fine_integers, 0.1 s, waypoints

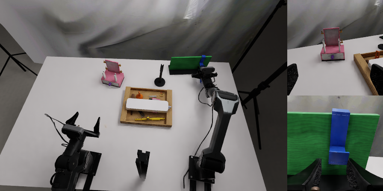R 622 -365 73, 98 8 -19, 9 -100 1, 34. L 168 273 214, 98 -14 -13, -16 -98 -11, 100. Camera -119 -6 930, 51 2 -86, 5 -100 0
62244,-36519,7305,-23850,-1105,-19655,3390,16838,27259,21424,23251,-3028,20598,9980

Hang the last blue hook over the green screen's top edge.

59682,-37357,8421,-23810,-986,-19901,3407,16839,27257,21431,23246,-3023,20599,9980
